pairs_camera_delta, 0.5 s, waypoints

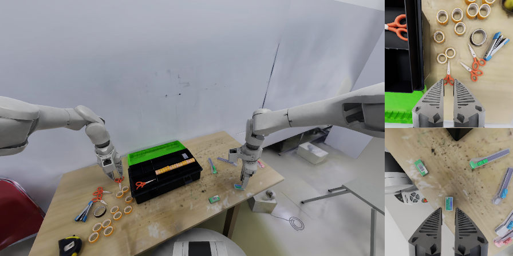R 265 287 741, 1 87 50, 20 -49 85, 41. L -415 268 779, -5 81 58, -87 26 -43, 30. Base. Camera 672, -1 -87 -50

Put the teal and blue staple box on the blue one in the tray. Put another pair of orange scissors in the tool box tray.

R: position x=-9 y=+23 z=+17 rotation rx=+0.1 ry=+0.0 rz=-0.3 grip=-3 | L: position x=+4 y=+29 z=+9 rotation rx=-0.5 ry=+1.9 rz=+0.9 grip=+2 | base forward=+0 left=+0 turn_left=+0.0
